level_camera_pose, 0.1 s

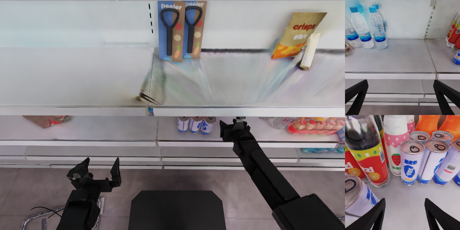R 245 611 321, -10 47 88, 99 0 12, 59. L -242 531 129, -1 35 94, 100 1 0, 99. Base. Camera 717, 0 86 51, 100 0 0
R561653330490547588599500512059 L440633282499535594600501500099 B500500500

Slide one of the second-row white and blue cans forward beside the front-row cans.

R562652332490546588599500511059
